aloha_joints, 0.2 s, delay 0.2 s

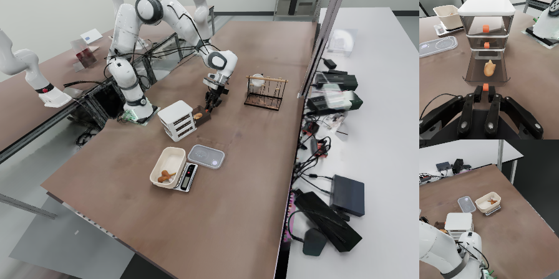R joints 57 38 -29 -110 -4 111 149, 443 153 31, -28 -56 -78, -89 45 0, 15. Camera 880 -602 744, -34 56 -76, 91 41 -10
[1.003, 0.668, -0.511, -1.925, -0.078, 1.944, 2.593, 0.24]

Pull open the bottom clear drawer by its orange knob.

[1.023, 0.730, -0.533, -1.837, -0.034, 1.883, 2.575, 0.50]
